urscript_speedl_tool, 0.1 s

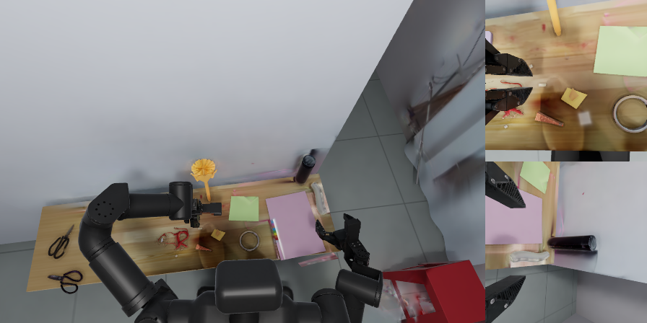R 340 1134 307, -19 57 80, 98 1 22, 108. L -217 1246 314, 0 100 0, 4 0 -100, 21. Camera 1353, -1 90 44, 100 1 0

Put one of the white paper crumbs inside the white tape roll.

speedl(in_tool([0.000, 0.000, 0.000, 0.00, 0.00, 0.00]), a=5) # right
rq_move(0) # right
speedl(in_tool([0.000, 0.003, 0.076, 0.00, 0.00, 0.00]), a=5) # left
rq_move(206) # left
